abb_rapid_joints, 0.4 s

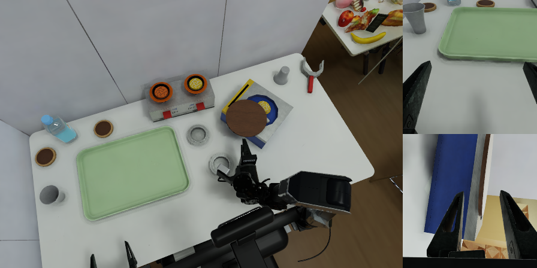R joints 56 107 -20 -61 -69 -65, 292 -176 92, 94 -28 -18, 17 -5 98, 35. L joints 1 0 -1 3 1 -1, 120 332 98, 99 4 -13, 4 -100 -1, 94. Camera 91 58 903, 34 -13 -93, -35 -94 0
T_ROB_R: MoveAbsJ [56.3,106.7,-19.9,-61.1,-69.3,-65.0], vmax, fine, tool0;
T_ROB_R: g_MoveTo 34.9;
T_ROB_L: MoveAbsJ [0.9,0.5,-0.8,3.4,0.6,-0.5], vmax, fine, tool0;
T_ROB_L: g_MoveTo 94.0;

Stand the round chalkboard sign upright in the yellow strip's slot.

T_ROB_R: MoveAbsJ [55.4,107.2,-19.6,-63.0,-68.9,-65.7], vmax, fine, tool0;
T_ROB_R: g_MoveTo 36.0;
